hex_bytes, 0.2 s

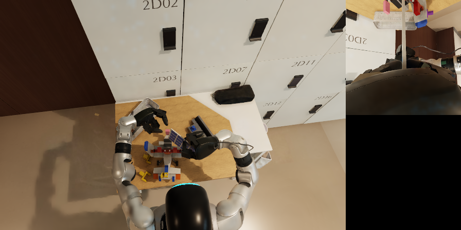R 39 801 315, -69 50 52, -61 1 -80, 2, tips -27 80 126, -25 88 122, -56 43 54. L -40 814 376, 80 0 -60, 60 1 80, 25, tips 7 68 130, 4 99 132, 43 42 58. Camera 1115, 0 88 47, 100 0 0

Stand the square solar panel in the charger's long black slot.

800800800800800800FFF8008008008008008008008008008747F48BB80B7D880FC2C800800800800800800800800800
